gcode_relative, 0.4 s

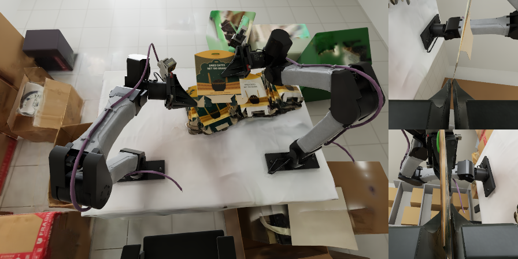R 261 -24 249, -10 99 -1, 22 2 -97, 4. L 164 90 231, 5 -97 -22, -12 -23 97, 2. Camera -176 132 776, 41 -7 -91, -8 -100 4

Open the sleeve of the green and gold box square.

T1 G91 G1 X0.0 Y0.0 Z0.0 A0.0 B0.5 C-0.1 S0.0
T2 G91 G1 X0.0 Y0.0 Z0.0 A-0.1 B-0.5 C0.0 S24.0
